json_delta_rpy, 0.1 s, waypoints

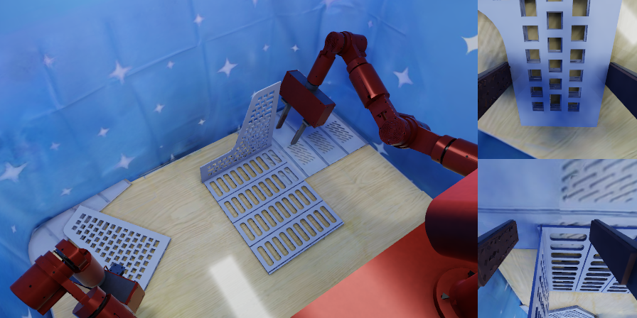R 557 -267 68, 3 32 -95, -100 -3 -4, 66. L 380 349 22, 4 2 -100, -79 -61 -5, 86. Camera 43 229 852, 51 -32 -79, -53 -85 0

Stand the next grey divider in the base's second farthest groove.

{"right": {"position": {"x": -13.8, "y": -3.1, "z": 0.0}, "rotation": {"roll": -0.1, "pitch": 0.0, "yaw": 0.2}}, "left": {"position": {"x": -8.5, "y": 5.3, "z": 20.0}, "rotation": {"roll": 3.1, "pitch": -4.1, "yaw": 0.3}, "grip": 0.70}}
